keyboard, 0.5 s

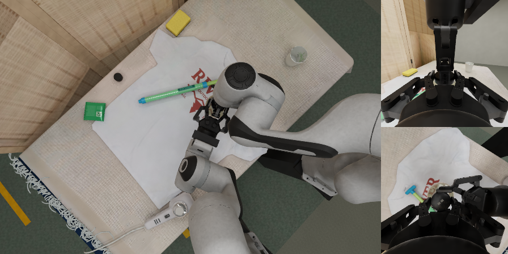R 113 871 136, -2 100 -4, -39 -5 -92, 53. L 110 875 132, 39 8 92, 92 0 -39, 53. Camera 1037, 1 100 6, 100 -1 0

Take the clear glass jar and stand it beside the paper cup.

R> f1 x18 L> r1 z16
